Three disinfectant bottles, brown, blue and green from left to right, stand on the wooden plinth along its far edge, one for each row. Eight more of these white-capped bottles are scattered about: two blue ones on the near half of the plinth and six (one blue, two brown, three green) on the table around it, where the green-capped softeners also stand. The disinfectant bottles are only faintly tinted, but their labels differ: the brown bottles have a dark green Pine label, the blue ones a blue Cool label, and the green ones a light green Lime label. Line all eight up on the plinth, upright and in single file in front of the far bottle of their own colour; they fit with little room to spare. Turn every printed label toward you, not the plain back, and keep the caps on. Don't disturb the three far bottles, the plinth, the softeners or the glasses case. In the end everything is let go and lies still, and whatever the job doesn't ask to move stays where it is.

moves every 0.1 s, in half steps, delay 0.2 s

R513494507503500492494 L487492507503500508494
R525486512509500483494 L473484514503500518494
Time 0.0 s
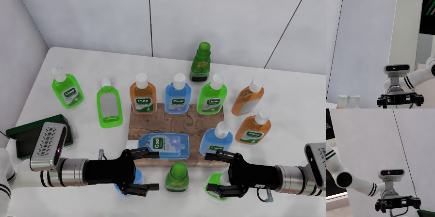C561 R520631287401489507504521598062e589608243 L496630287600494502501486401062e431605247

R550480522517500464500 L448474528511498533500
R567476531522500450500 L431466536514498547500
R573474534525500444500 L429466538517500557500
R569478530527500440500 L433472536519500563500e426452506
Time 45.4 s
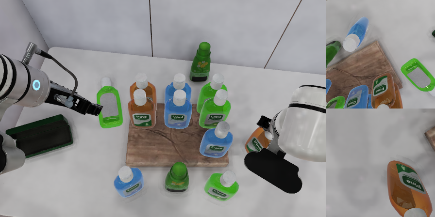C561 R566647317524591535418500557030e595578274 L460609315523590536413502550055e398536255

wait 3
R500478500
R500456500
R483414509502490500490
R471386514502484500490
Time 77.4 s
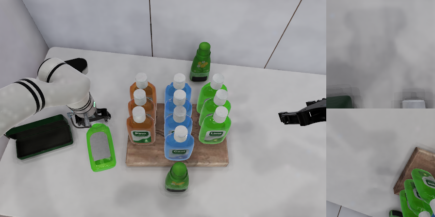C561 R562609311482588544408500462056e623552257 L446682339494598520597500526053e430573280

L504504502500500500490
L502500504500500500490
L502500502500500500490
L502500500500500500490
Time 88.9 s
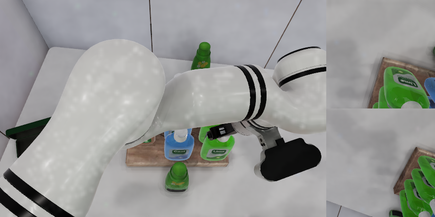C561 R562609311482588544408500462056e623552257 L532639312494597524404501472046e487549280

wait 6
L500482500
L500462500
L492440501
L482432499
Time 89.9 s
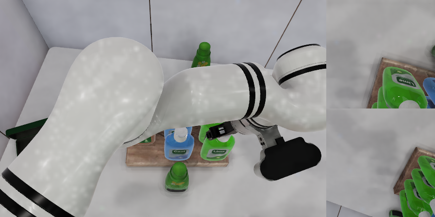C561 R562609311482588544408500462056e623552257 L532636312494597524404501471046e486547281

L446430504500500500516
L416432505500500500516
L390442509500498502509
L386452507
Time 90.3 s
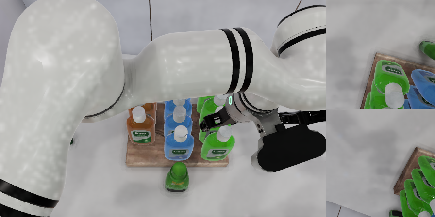C561 R562609311482588544408500462056e623552257 L522622312494597524404501472060e475539284

L380460508
L378464508e378492504
L376470508e379498494
L374474508
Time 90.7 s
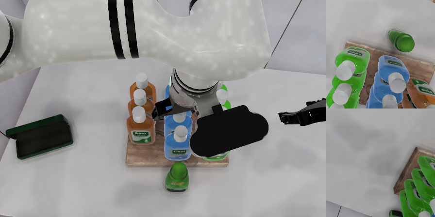C561 R562609311482588544408500462056e623552257 L498613313493597523404500472061e452534287

L378478506
L380482506
L398492504
L416498503
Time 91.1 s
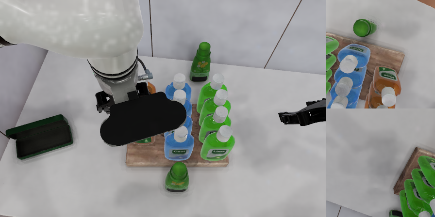C561 R562609311482588544408500462056e623552257 L473609314493597524404500473061e430533282

L444502501
L460504501e466512481
L482502501e481512492
L492500501
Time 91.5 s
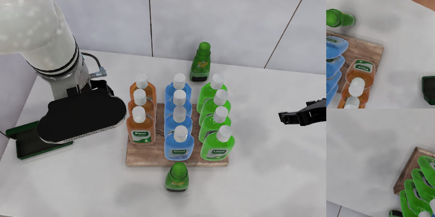C561 R562609311482588544408500462056e623552257 L460609314494597524404500472061e418532276

hold
hold
hold
hold
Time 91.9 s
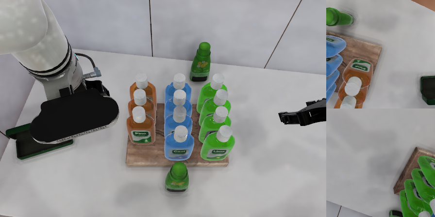C561 R562609311482588544408500462056e623552257 L459609314493597523404500471061e417533276

hold
hold
hold
hold
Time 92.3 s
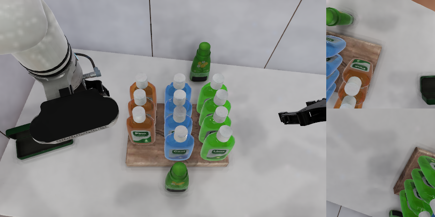C561 R562609311482588544408500462056e623552257 L459609314493597524404500471061e417533276

hold
hold
hold
hold
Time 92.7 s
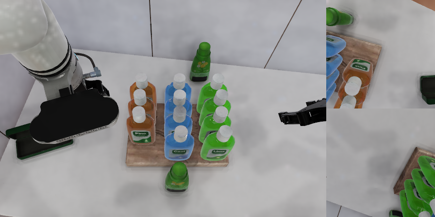C561 R562609311482588544408500462056e623552257 L459609315493597524404500472061e417533276

done
